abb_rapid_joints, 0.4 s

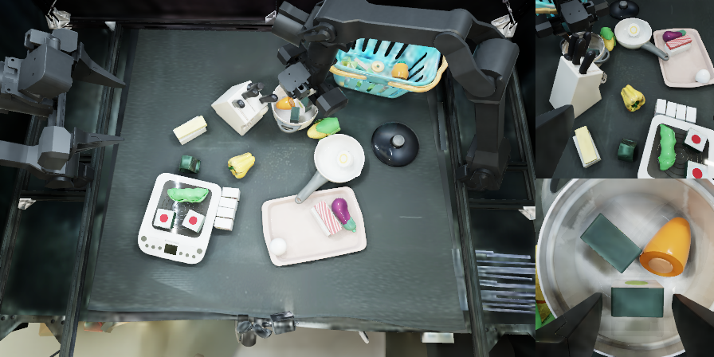R joints -23 124 103 -65 -9 -62, 185 -69 59, -10 13 -99, 83 56 -1, 44. L joints -1 48 74 -67 -1 -1, 17 245 315, 7 -76 -64, -100 -9 0, 86. Camera -212 20 767, 27 0 -96, 0 -100 0
T_ROB_R: MoveAbsJ [-22.7,123.8,102.5,-64.6,-8.6,-62.0], vmax, fine, tool0;
T_ROB_R: g_MoveTo 44.4;
T_ROB_L: MoveAbsJ [-1.1,47.6,74.2,-66.6,-1.2,-1.0], vmax, fine, tool0;
T_ROB_L: g_MoveTo 86.0;

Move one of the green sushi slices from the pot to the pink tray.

T_ROB_R: MoveAbsJ [-22.5,124.7,99.6,-60.8,-8.2,-61.7], vmax, fine, tool0;
T_ROB_R: g_MoveTo 41.2;
